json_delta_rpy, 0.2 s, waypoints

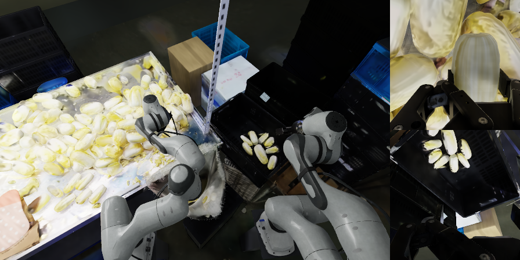R 344 -426 371, 45 1 -90, 2 100 2, 87. L 603 268 90, 6 13 -99, -89 46 0, 58. Camera -149 42 1242, 53 -3 -84, -9 -100 -3

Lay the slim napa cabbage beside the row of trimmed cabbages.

{"left": {"position": {"x": 1.1, "y": -0.9, "z": 10.7}, "rotation": {"roll": 0.1, "pitch": 0.0, "yaw": -0.1}, "grip": 0.21}}
